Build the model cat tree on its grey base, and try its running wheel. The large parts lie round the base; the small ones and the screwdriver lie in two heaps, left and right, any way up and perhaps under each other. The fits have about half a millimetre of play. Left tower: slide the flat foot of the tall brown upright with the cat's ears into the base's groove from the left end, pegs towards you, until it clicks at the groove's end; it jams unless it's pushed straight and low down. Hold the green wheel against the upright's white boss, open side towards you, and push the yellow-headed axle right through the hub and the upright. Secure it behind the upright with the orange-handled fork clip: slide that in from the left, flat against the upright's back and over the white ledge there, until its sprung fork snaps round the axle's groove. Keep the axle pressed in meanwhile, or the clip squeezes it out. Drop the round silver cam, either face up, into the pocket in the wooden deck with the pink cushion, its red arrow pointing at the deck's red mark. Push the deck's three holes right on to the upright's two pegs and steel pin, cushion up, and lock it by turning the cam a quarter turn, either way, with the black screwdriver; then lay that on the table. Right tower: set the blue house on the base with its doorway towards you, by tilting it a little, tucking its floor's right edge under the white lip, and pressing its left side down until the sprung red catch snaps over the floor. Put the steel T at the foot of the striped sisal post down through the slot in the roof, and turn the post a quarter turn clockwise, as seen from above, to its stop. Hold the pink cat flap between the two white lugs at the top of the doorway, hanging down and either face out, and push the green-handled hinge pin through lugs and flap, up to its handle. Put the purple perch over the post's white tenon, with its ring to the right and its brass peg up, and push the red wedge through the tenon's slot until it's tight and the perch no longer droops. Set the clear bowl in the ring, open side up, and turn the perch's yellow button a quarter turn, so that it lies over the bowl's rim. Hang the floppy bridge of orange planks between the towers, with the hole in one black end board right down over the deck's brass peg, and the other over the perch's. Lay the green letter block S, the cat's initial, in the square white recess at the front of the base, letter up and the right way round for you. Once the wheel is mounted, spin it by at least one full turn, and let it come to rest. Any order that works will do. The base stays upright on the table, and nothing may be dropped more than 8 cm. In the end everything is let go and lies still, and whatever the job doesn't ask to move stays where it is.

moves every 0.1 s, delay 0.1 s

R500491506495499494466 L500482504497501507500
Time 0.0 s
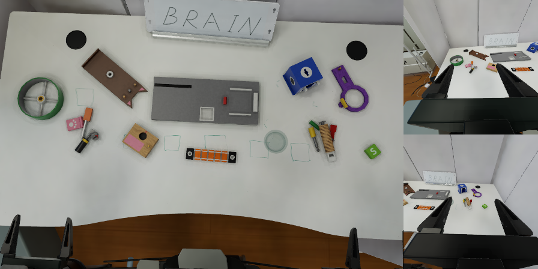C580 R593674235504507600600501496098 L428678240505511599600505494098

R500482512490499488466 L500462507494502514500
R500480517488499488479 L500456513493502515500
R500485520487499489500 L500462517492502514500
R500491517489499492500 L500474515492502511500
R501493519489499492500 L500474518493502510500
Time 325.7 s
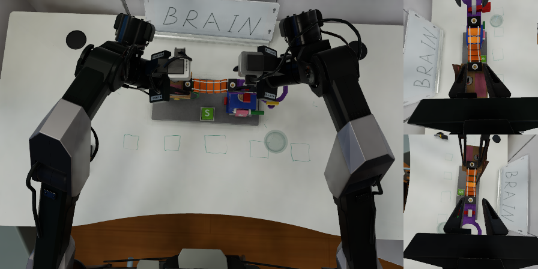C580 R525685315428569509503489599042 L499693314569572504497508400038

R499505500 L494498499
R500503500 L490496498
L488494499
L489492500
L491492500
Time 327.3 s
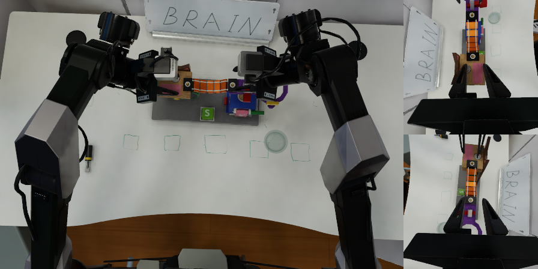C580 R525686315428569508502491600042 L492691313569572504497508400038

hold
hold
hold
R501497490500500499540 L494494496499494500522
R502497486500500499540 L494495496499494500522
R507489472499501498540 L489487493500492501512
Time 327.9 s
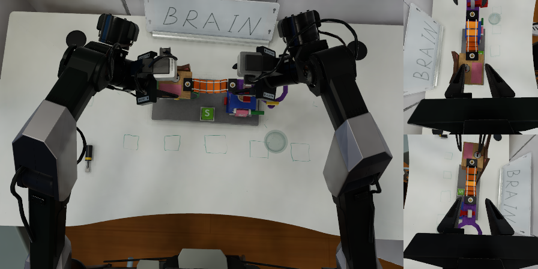C580 R525688314429570508503492600066 L491691312569572505501506400053

R507482465501500498522 L487485493500489501500
R508481461502500498510 L484484489500488501500
R510485461501500498500 L483484489500487501500
R511488462500500497500 L483485489500487502500
R513492463501500497500 L483487489500487502500
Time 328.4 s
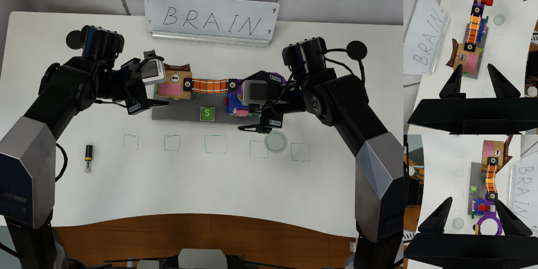C580 R529685298432573506503494600097 L485686309565574516521503402059

R514495463501500497500 L484488489500487501500
R515497464500501496500 L484490489500487501500
R516501466500501495500 L484490489500487501500
R518506467500500495500 L484491489500487501500
R519508469500500495500 L484493489500487501500
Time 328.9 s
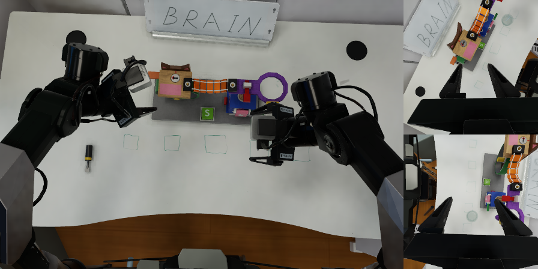C580 R535687282438578505503496600097 L477683304558576528543501410059

R520514476500500494500 L484494489500487501500
R522520482500500493500 L483494489499487501500
R522523486499500493500 L484494489499487501500
R522527495499501493500 L484496490500487502500
R520529504499501494500 L484497489500487502500
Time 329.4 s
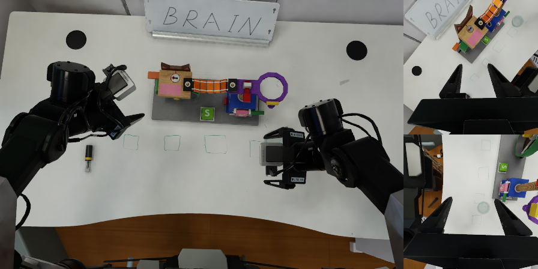C580 R544696271447584503502497600097 L469682299548579538562499422059

R519531507499501494500 L485498489499487501500
R517534512498501494500 L485499489499487501500
R514533516497501495500 L484500489499487501500
R512530517498501496500 L486501490500489501500
R508521512499500497500 L491499494500493501500
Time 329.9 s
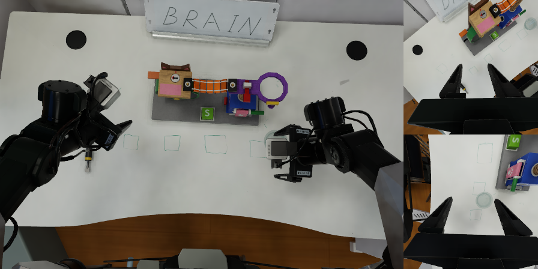C580 R552710276454589502503499600097 L461683294537581546579499438059

R506516511 L492501495500494501500
R505513514 L492503496500493501500
R505513514499501498500 L492504495499494501500
R503512511 L494502496500495501500
R502510508 L495502497500495500500
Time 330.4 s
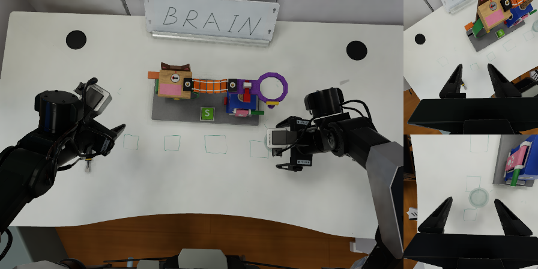C580 R554716282456590502503500600097 L458684292531582548585500447059

R503508507 L496502497500497500500
R503507506 L496501498500497501500
R503506506 L496501499500497501500
R503506506 L497501499500497500500
R502505506 L497501498500497500500
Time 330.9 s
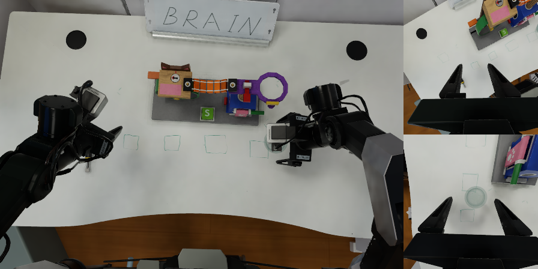C580 R555720285457590501503500600097 L456685291528582549588499452059

R501503504 L497501499
R501502502
hold
hold
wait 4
R499510500500500499488
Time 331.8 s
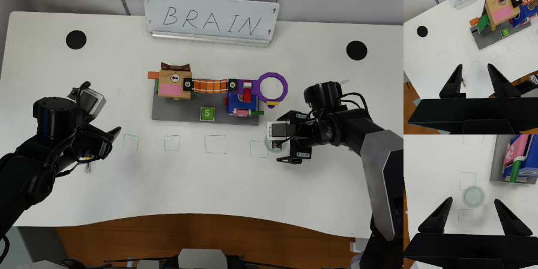C580 R556721286457590501503500600097 L455685290527582550589500454059

R497520500500499499488
R496523499499499499493
R497521497
R498511498
R499505498
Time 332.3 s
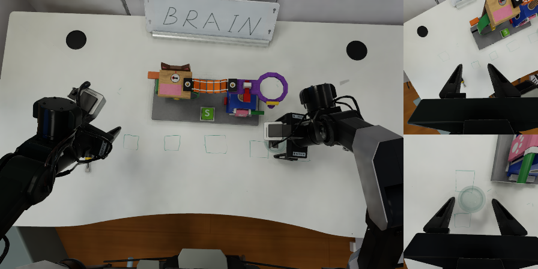C580 R555728287457590502503499600085 L455685290527582550589500454059

hold
hold
R499500499500500499460
R499500499500500499460
R499500499500500500460
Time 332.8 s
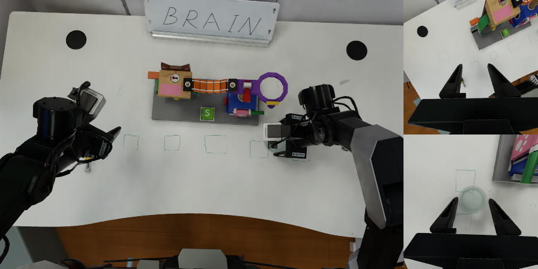C580 R555728287458591501503500600068 L455685290526582550589500454059

R500500499500500500460
R500500500500500500460
R500500500500500500460
R500492500
R500485500
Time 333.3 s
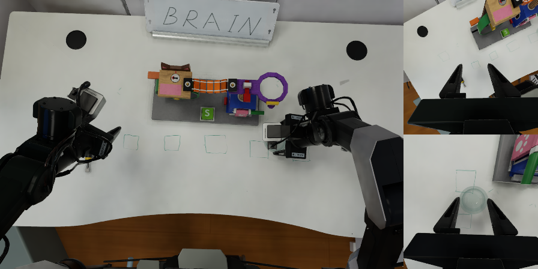C580 R555728287458591501502500600064 L455685290526582550589500454059

R500480500
R499476504
R499483503
R499491503
R500497502
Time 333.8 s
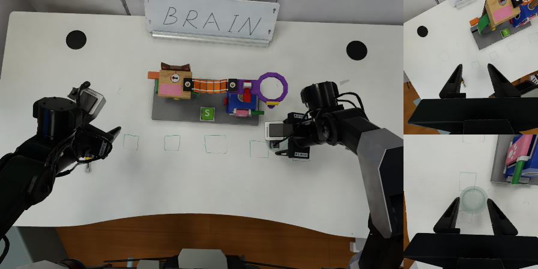C580 R555722286458591500502501600064 L455685290526582550589500454059

R500498502
R500498502
R500498501
hold
hold
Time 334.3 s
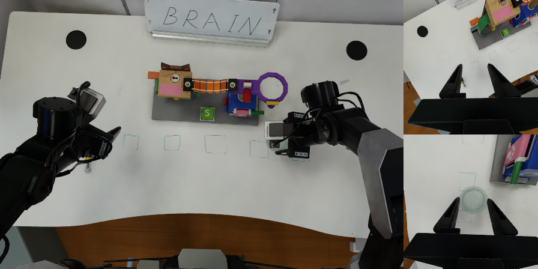C580 R555722286458591501502500600064 L455685290526582550589500454059

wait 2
R510481504500503500490
R520463507500506500490
R524449514502509501490
R523446516503511501490
R518446517502512500490
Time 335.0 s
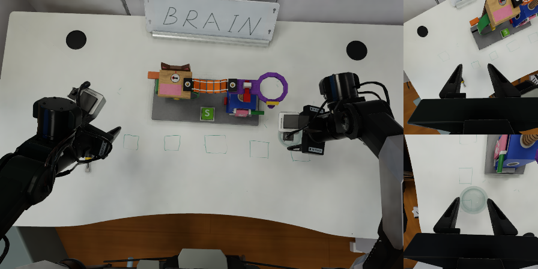C580 R562709288459591503511502599064 L455685290526582550589500454059

R515447518502514500490
R510450522503516500490
R507454522502517500490
R500462523502516500490
R495470524502517500490
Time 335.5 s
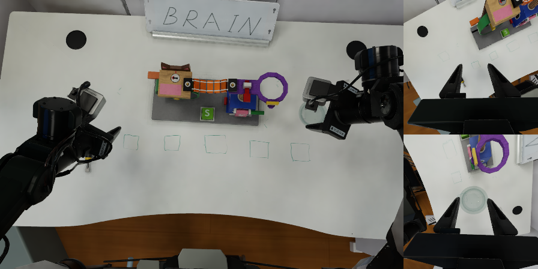C580 R568684297462591515538500593064 L455685290526582550589500454059

R486484523500517500490
R478492522500516500490
R471505520500514499490
R470513518500512499490
R472515514500509500490
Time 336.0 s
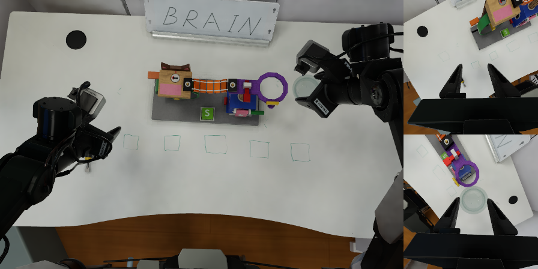C580 R560677308470591528565499576064 L455685290526582550589500454059

R478515510499506500490
R483515506499503500490
R486514505500502500490
R489512503500502500490
R491511502
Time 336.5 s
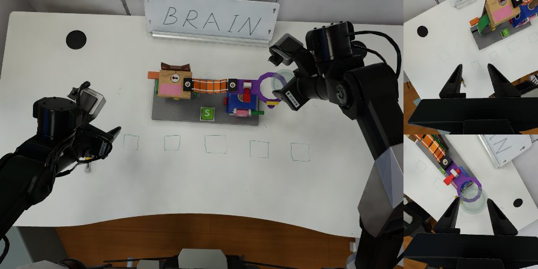C580 R551682312472591531572498570064 L455685290526582550589500454059

R492509502499501500490
R493508502499502500490
R493509502
R493508502500501499490
R494508501
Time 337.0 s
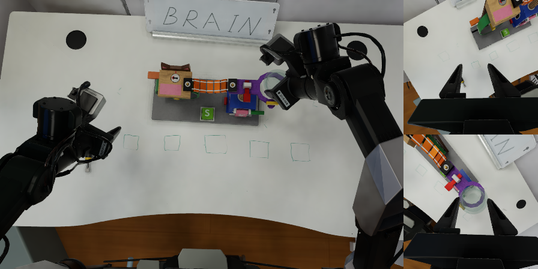C580 R548685313473591532574498568064 L455685290526582550589500454059

R496506501
R499504501
R500504500
R500503500
R500502500
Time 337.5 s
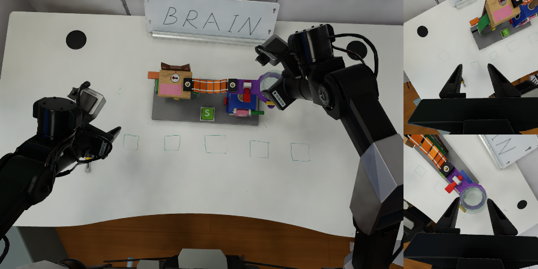C580 R547686313473591531574498567064 L455685290526582550589500454059

R500502501
R500502500
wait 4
R499503501
R499506501
R500508500
R500509499
